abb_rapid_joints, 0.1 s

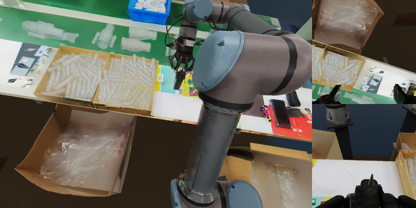R joints 77 -56 74 -68 -88 3, 535 -285 125, -62 18 -77, 29 96 0, 31. L joints 72 -126 112 -103 -81 -16, 377 370 423, 49 1 -87, -2 100 0, 88. Camera 75 2 757, 45 -19 -87, -21 -97 11
T_ROB_R: MoveAbsJ [76.6,-55.9,74.4,-68.2,-87.7,3.2], vmax, fine, tool0;
T_ROB_R: g_MoveTo 31.1;
T_ROB_L: MoveAbsJ [72.4,-126.1,111.5,-102.7,-80.6,-16.1], vmax, fine, tool0;
T_ROB_L: g_MoveTo 87.5;

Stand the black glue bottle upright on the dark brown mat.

T_ROB_R: MoveAbsJ [67.1,-54.7,72.7,-67.7,-87.5,3.4], vmax, fine, tool0;
T_ROB_R: g_MoveTo 0.0;
T_ROB_L: g_MoveTo 87.6;
